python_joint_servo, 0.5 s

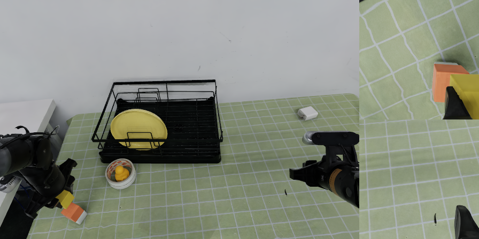R joints 27 75 -26 -72 25 93, 293 -253 173, 66 -9 -75, -9 -100 4, 21. L joints 8 97 -47 11 41 -71, 275 366 114, 3 13 -99, 93 -37 -2, 31. Camera 25 38 651, 68 3 -73, -2 -100 -6
right.servo_j([0.465, 1.316, -0.448, -1.257, 0.430, 1.622])
right.gripper.move(0.021)
left.servo_j([0.139, 1.696, -0.826, 0.196, 0.722, -1.237])
left.gripper.move(0.031)

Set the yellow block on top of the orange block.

left.servo_j([0.123, 1.677, -0.745, 0.217, 0.640, -1.226])
left.gripper.move(0.019)
